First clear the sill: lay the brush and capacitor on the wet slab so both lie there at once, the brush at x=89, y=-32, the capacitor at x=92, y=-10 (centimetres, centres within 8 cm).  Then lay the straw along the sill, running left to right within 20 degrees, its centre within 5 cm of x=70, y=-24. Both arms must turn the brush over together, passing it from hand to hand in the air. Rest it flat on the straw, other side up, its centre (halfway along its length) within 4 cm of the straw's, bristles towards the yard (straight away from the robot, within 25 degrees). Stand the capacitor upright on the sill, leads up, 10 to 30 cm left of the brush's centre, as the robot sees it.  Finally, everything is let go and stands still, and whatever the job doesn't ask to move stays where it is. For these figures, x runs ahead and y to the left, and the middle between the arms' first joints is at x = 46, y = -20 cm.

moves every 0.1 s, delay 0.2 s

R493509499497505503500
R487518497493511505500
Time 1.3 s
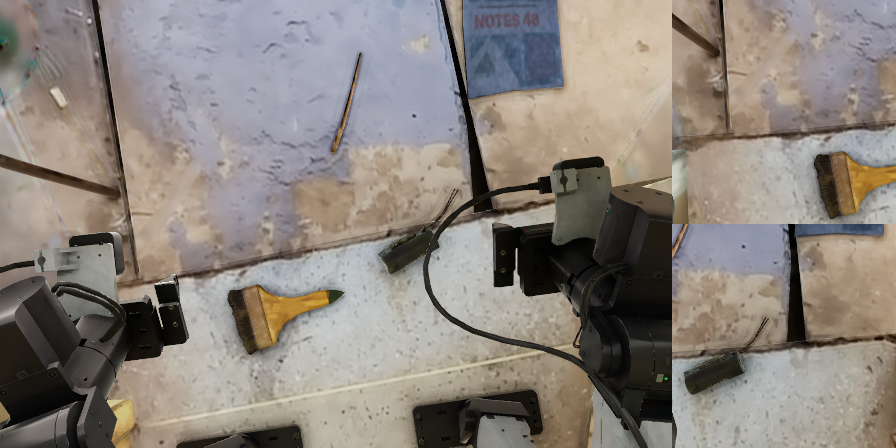C584 R553668270494587548599499514098 L439667252493587549599500513098

R478529496488520508500
R475534496486529510500
R475538496485537509494
R476538495485542507494
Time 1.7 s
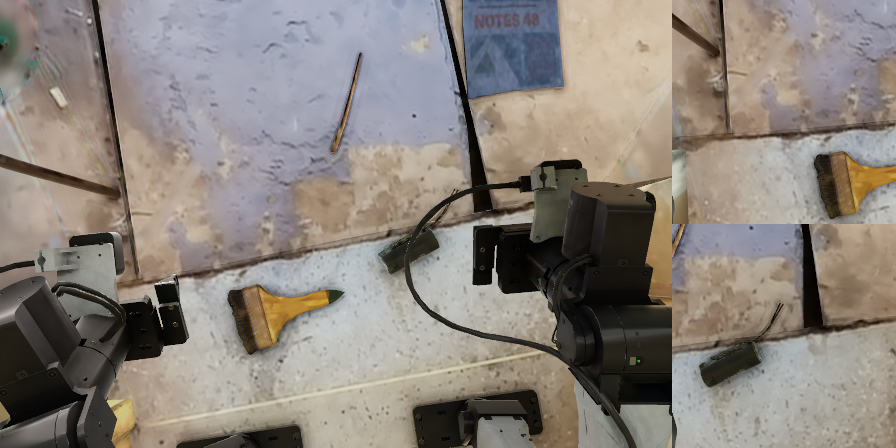C584 R546676269493592539600506503098 L439667252493587549599500513098

R477537496487545503493
R478537496489547500500
R478539495493549496495
R478539495496549493500
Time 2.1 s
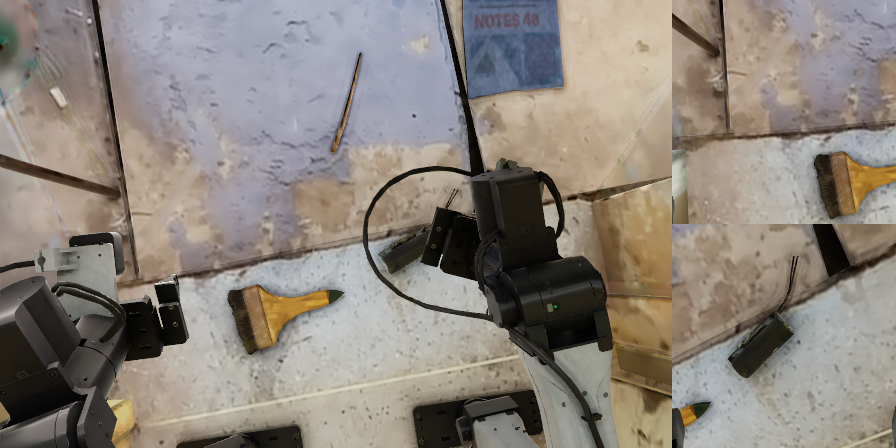C584 R536689267501597523594507466090 L439667252493587549599500513098

R476541496502549490495
R474543499507549488500
R472545498510541489495
R472546499511533491500
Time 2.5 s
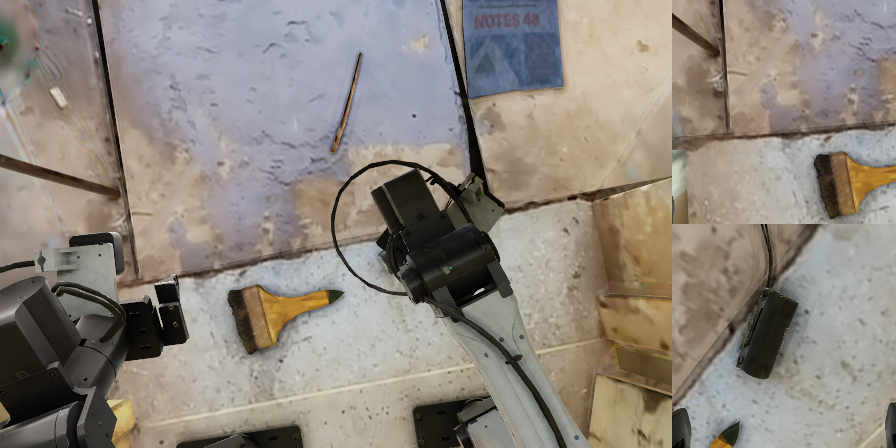C584 R525704264518597513573495431084 L439667252493587549599500513098

R484529500510523495500
R496513501507515497500
R503500503506509498500
R502499504504504498500
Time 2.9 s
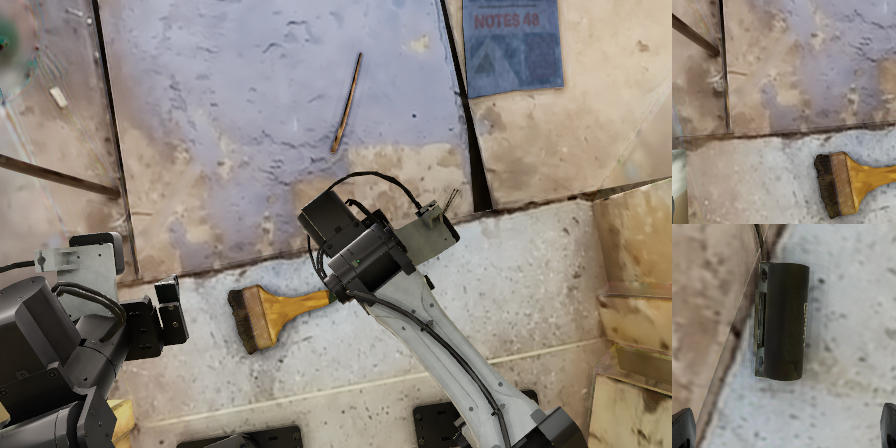C584 R518716262528595513553496415081 L439667252493587549599500513098

R502499503504502498500
R501499503503501498500
R501499502
hold
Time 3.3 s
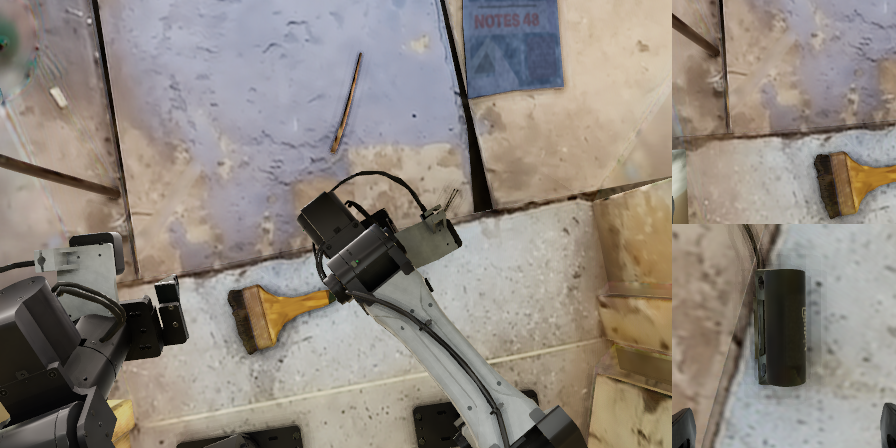C584 R519715263530594514550498413081 L439667252493587549599500513098

hold
hold
hold
R503515502
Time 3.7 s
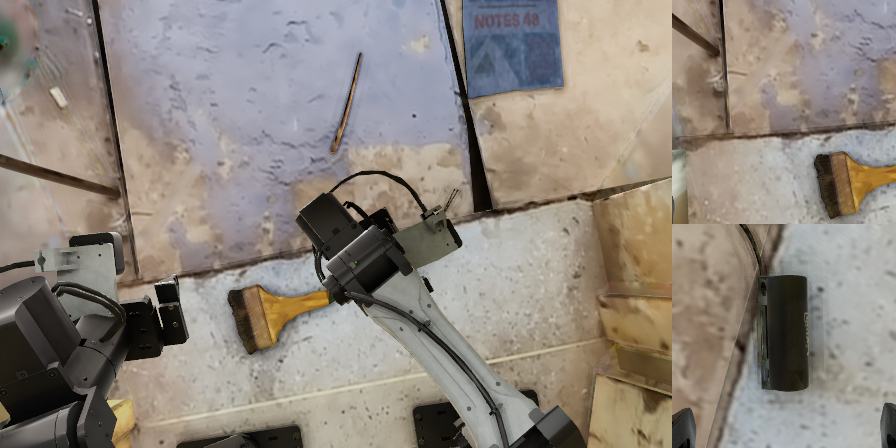C584 R519715263531594516550498413081 L439667252493587549599500513098

R506530504
R509530501
R512532501497499498490
R514535504498499499490
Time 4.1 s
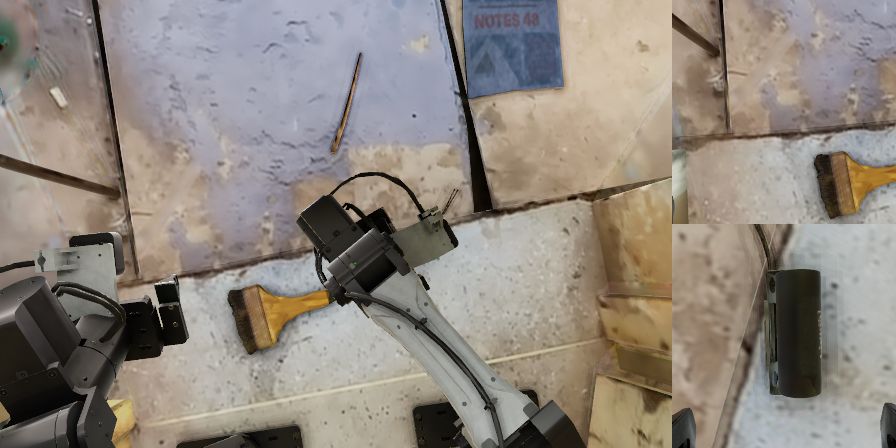C584 R518722264529594517550501413081 L439667252493587549599500513098

R516541505497499498495
R517543503496499498500
R516542503496499498500
R514529500496499498500
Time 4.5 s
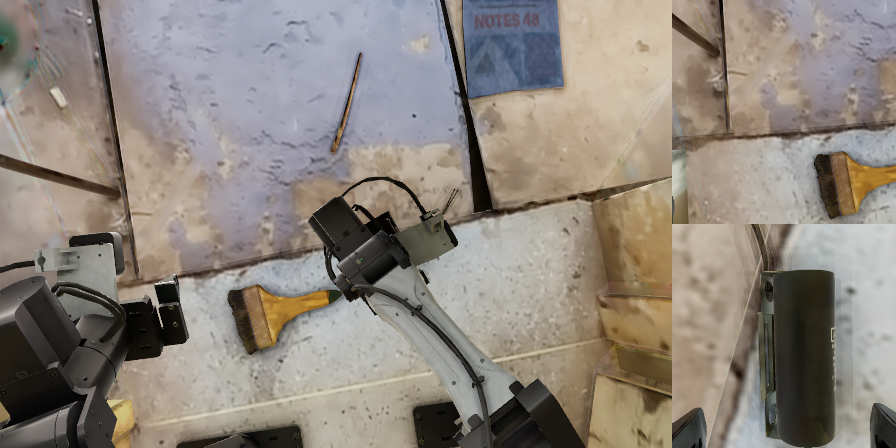C584 R521735266528594519550502413072 L439667252493587549599500513098

R510515499496498498500
R506505500498498499500
R504502502
R505502501
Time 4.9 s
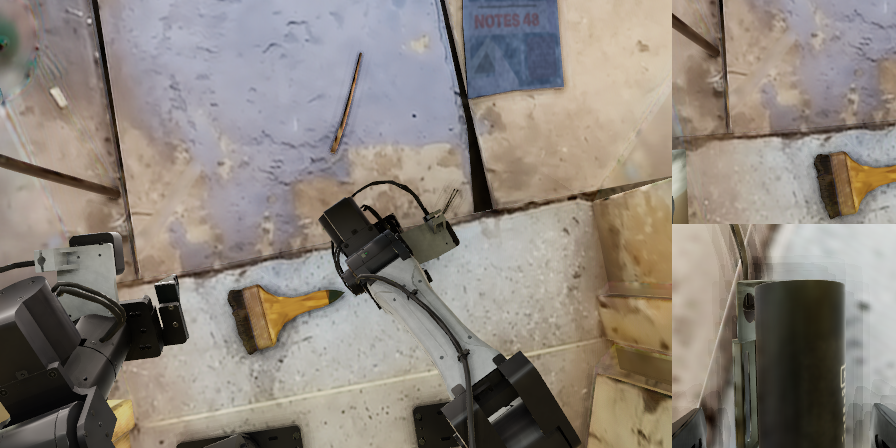C584 R523742266529594517550500414072 L439667252493587549599500513098

R505502501
R505502501
R504502500
R503501500
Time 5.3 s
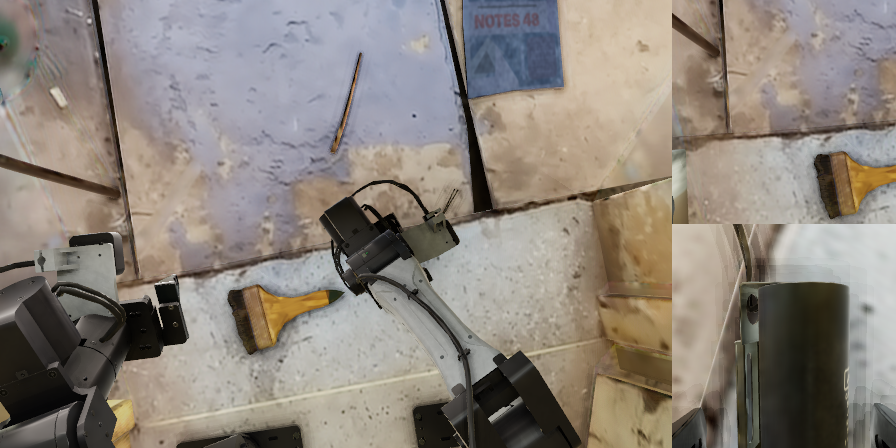C584 R523742266529594517551500414072 L439667252493587549599500513098

R501501500499500500460
R501500500499501500460
R500500500500501500460
R499500500500501500460
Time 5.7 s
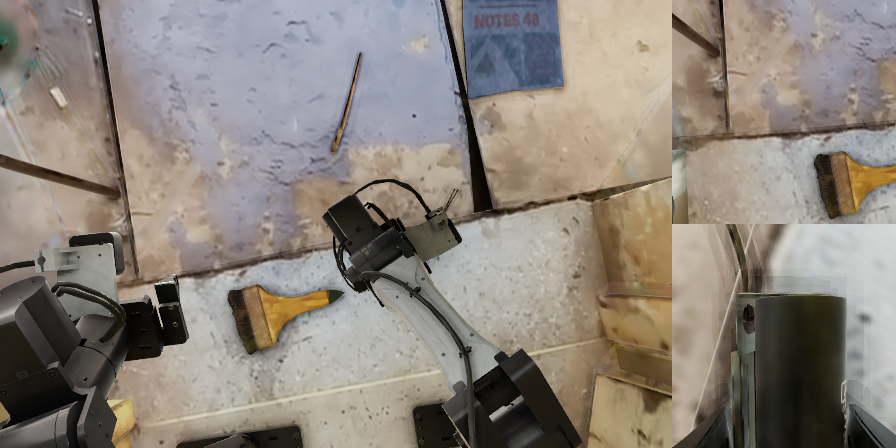C584 R524742266530594516551499414044 L439667252493587549599500513098

R499500500500501500460
R499500500500501500460
R499490500
R499480501
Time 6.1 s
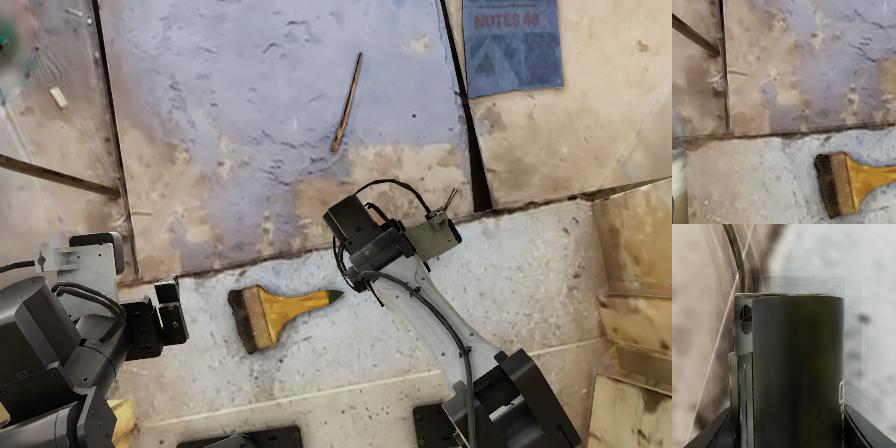C584 R524742266530594516551498414044 L439667252493587549599500513098

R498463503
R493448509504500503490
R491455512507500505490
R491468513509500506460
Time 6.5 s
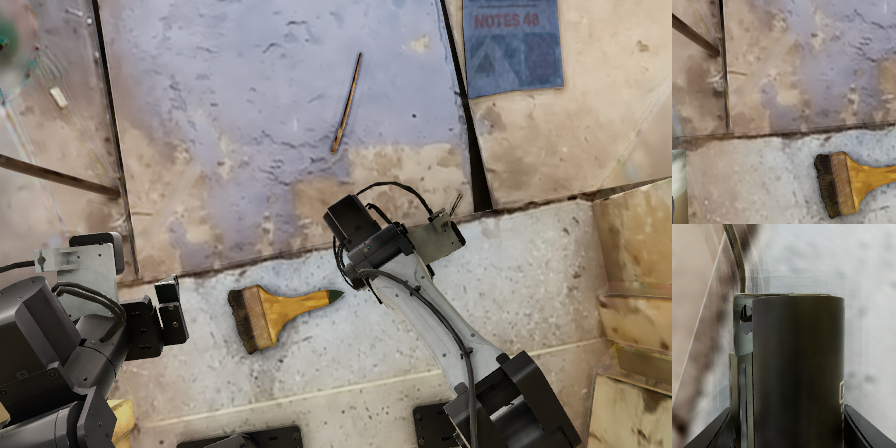C584 R526737264535593509551490415041 L439667252493587549599500513098

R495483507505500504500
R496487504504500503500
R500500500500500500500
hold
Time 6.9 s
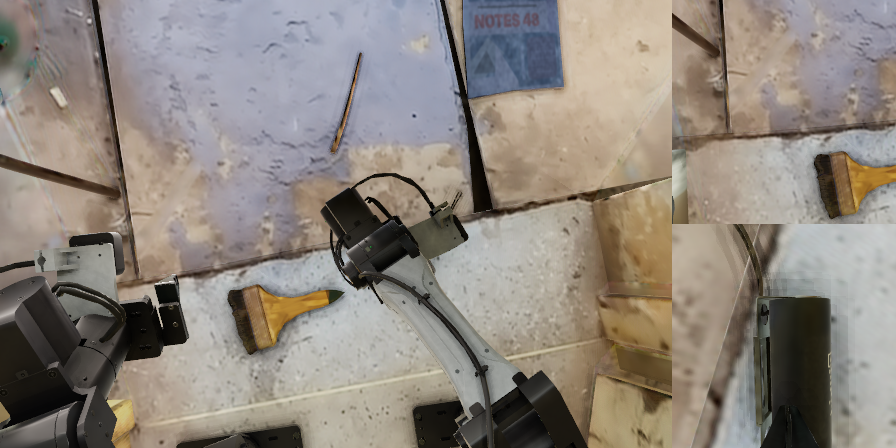C584 R525732266532594513551494414000 L439667252493587549599500513098

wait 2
R501500500500500500540
R502500500501500501540
R503501500501500501540
R504501499501500501536
R504501498501499501527
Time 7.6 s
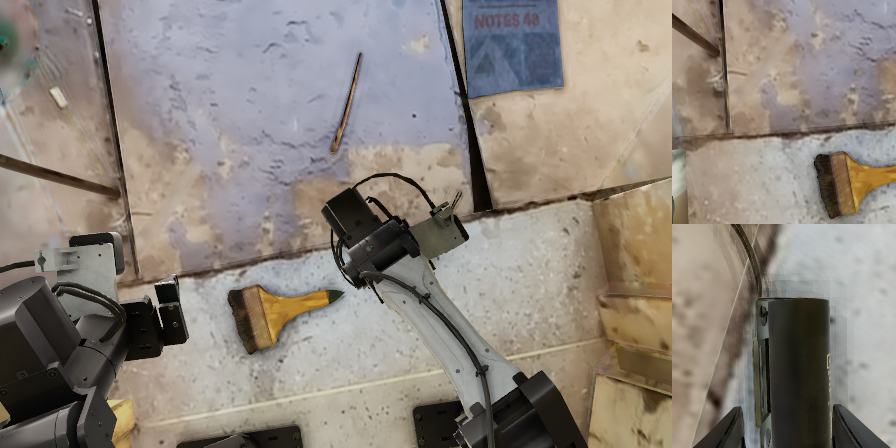C584 R525732266532594513551495414048 L439667252493587549599500513098

R505500497502499501509
R505499497502499502500
R505498498502499502500
R504498499502498502500
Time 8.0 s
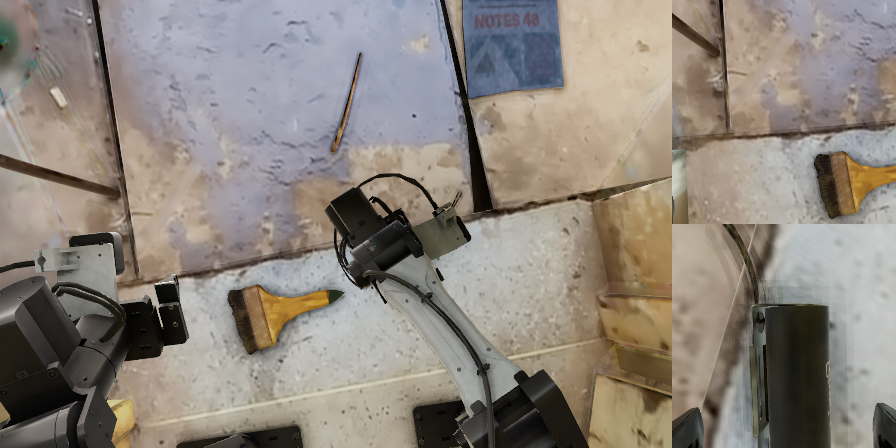C584 R526733266532594514550496414074 L439667252493587549599500513098

R503498498
R502501497
R501503498
R501505497
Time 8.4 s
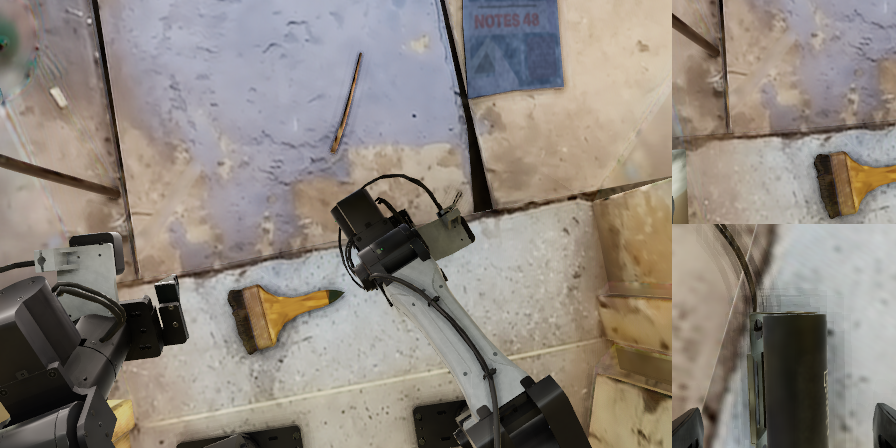C584 R527733266531594515551497414074 L439667252493587549599500513098

R501506497
R502507497
R501507497
R502508496
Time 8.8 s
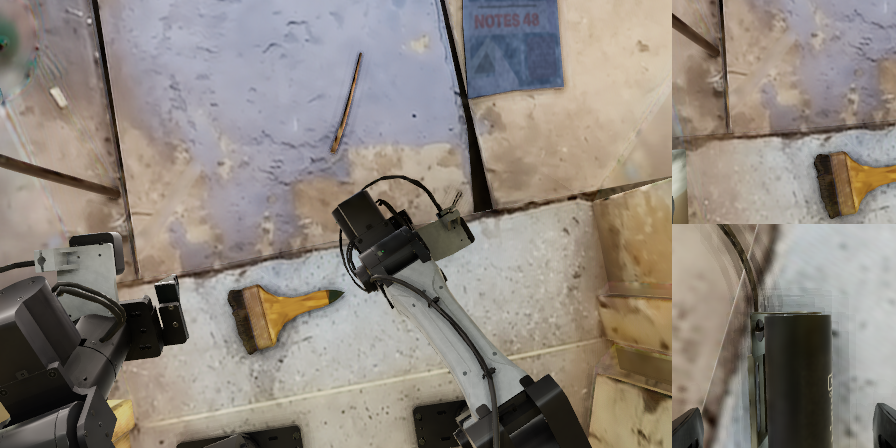C584 R527735266530594516551499414074 L439667252493587549599500513098

R502510496
R502510496
R502511496
R502513496
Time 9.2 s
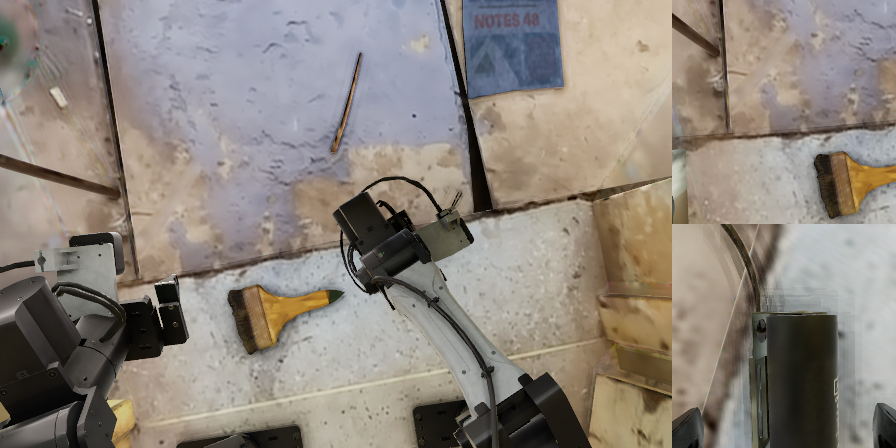C584 R527736266529594517551500414074 L439667252493587549599500513098

R502513495
R503514494
R503514495
R502513495
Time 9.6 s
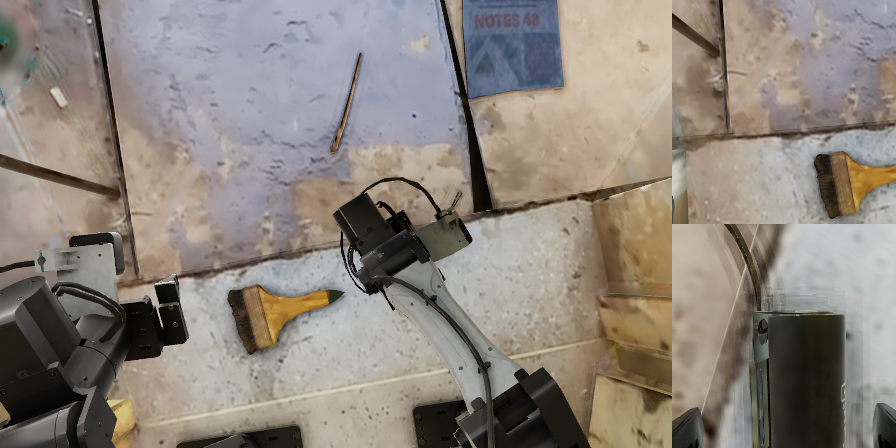C584 R527739267529594518551500414074 L439667252493587549599500513098

R503513495
R503514495
R503513494
R503514494
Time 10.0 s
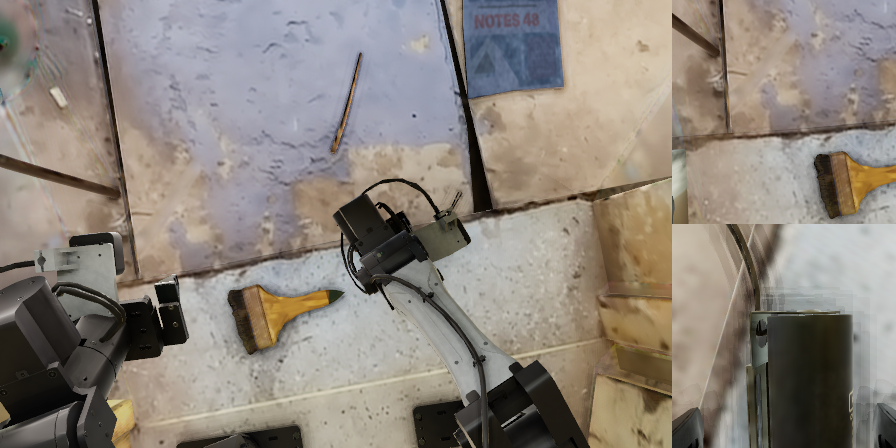C584 R527741267529594518551501414074 L439667252493587549599500513098

R502514495
R502513495
R503513494
R503513494
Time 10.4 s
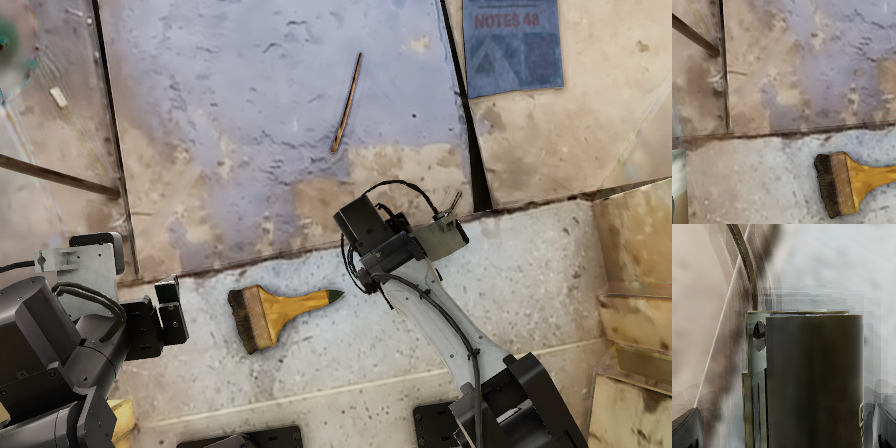C584 R527744267529594517551500414074 L439667252493587549599500513098

R503513494
R500500500500500500500
hold
R500499500
R499499500
hold
R500497499500500500495
R500496498499499500495
R500495497499499500494
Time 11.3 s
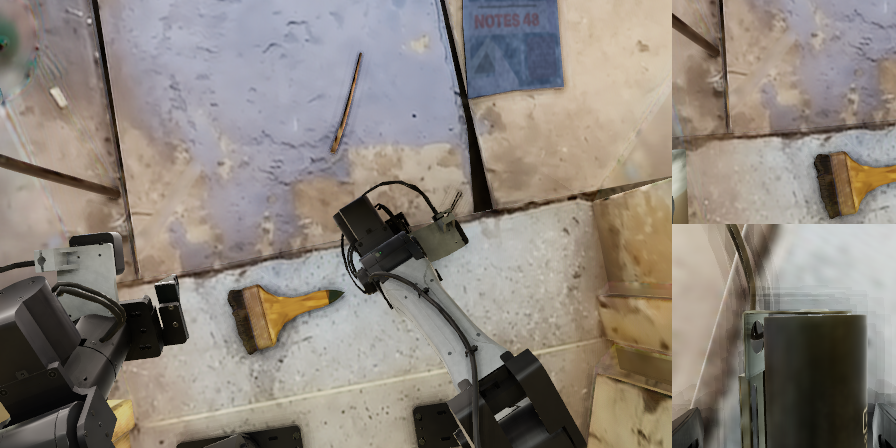C584 R527744267529594517551500414073 L439667252493587549599500513098

R500494497
R499494499
R499495499
R498495500501499501460
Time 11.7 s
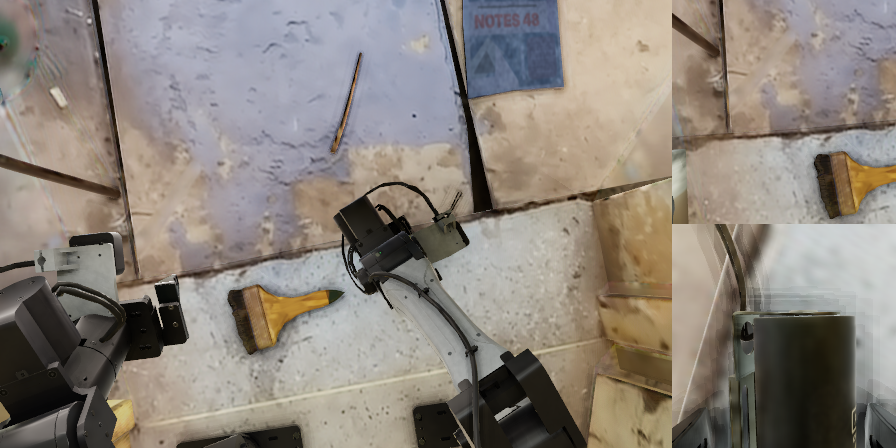C584 R527744266530594516551499414067 L439667252493587549599500513098

R498495500501499501460
R498495500501499501460
R498495500501499501460
R498495500501499501460
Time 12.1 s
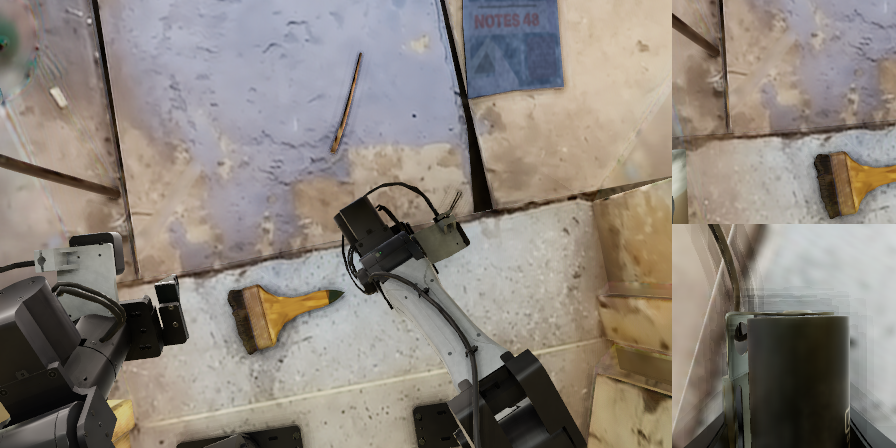C584 R528744266530594516551498414044 L439667252493587549599500513098

R498495501501499501460
R498497501
R498499500
R499487500
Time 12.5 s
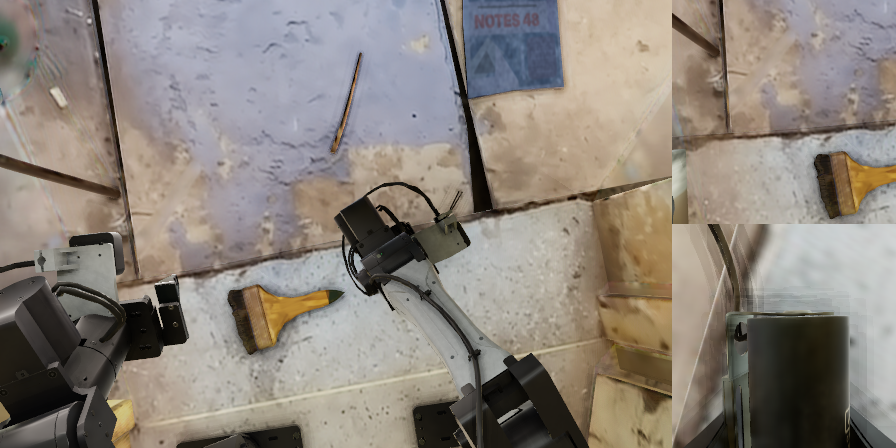C584 R528743266530594517551499414044 L439667252493587549599500513098

R499475500
R497461505
R493455510504500503490
R494469509504500503490
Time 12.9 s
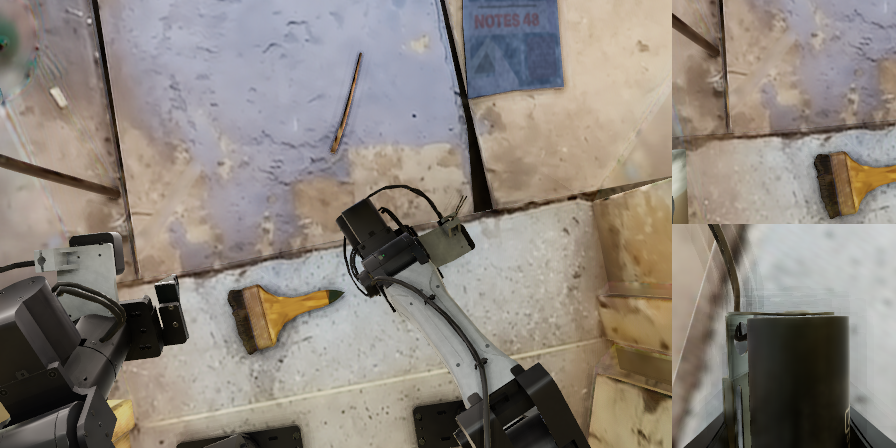C584 R529737264531594514551496414044 L439667252493587549599500513098

R495485507503500502490
R497497504
R497499503
R497499504
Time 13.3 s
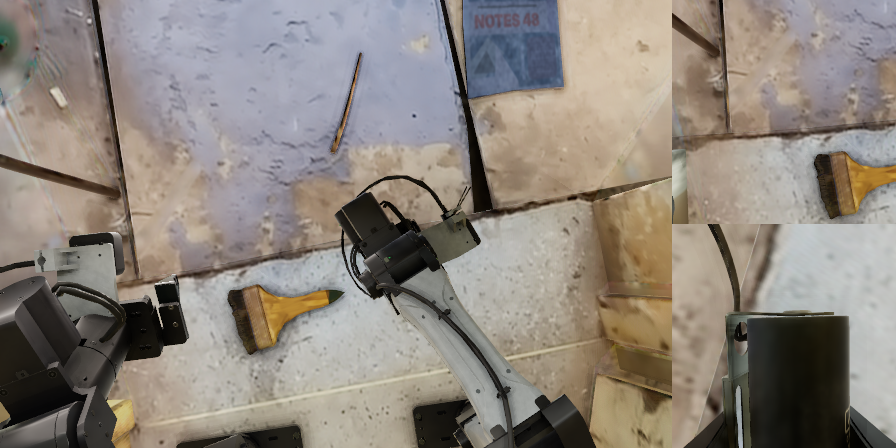C584 R528729265530594517551499414044 L439667252493587549599500513098

R497499504
R498500503
R499501501
R500502500
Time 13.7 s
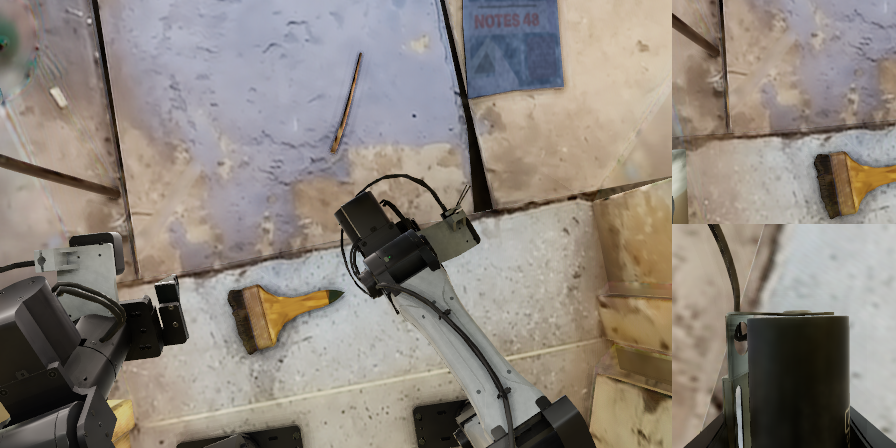C584 R527729266529594518551500414044 L439667252493587549599500513098

R500502500
R500503500
R500502500
hold
hold
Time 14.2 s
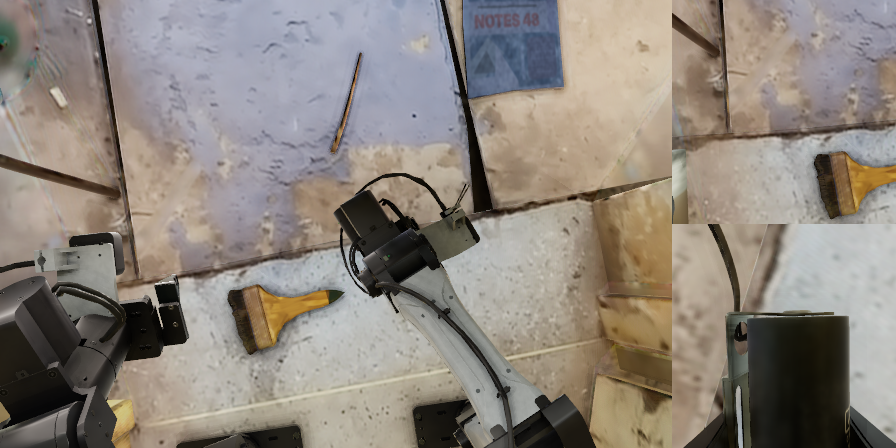C584 R527729266529594517551500414044 L439667252493587549599500513098

hold
R493500503497494500490
R487500507495487501490
R478500511491476502490
R472500512489467503490
